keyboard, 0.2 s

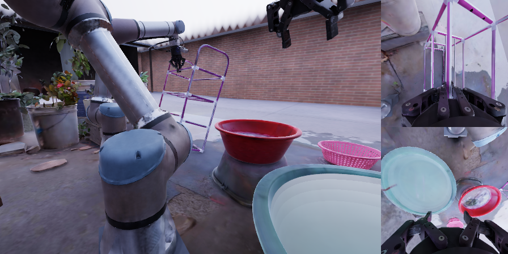R 257 -89 412, 42 88 21, -46 0 89, 88. L -89 -104 1393, 15 99 8, 88 -17 45, 14. Camera 487, 0 24 97, 100 0 0

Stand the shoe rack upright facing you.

L> a9 f2 s5 x14
